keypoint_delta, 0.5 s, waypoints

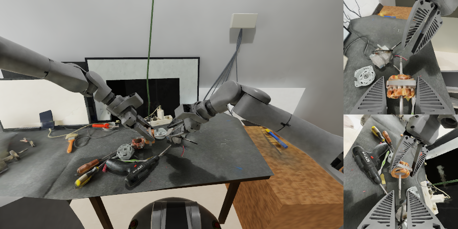R -3 391 543, -60 70 38, -14 -56 82, 30. L -99 417 556, 62 78 10, 17 0 -99, 79. Base. Camera 563, 0 49 87, 100 -1 0

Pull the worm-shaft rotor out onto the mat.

R466541518500498501502505495 L501500500492500541506500460 B500500500
